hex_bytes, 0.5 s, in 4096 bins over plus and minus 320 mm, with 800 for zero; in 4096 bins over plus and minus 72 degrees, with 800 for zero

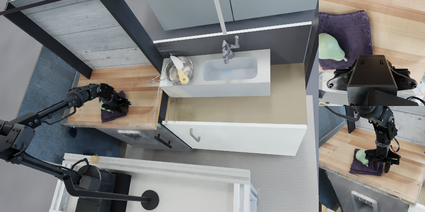R -420 669 326, 0 100 -1, 100 0 4, 24. Camera 700, -36 85 40, 92 39 0

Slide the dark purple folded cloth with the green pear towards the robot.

7D57F46467FF7FB7F8016
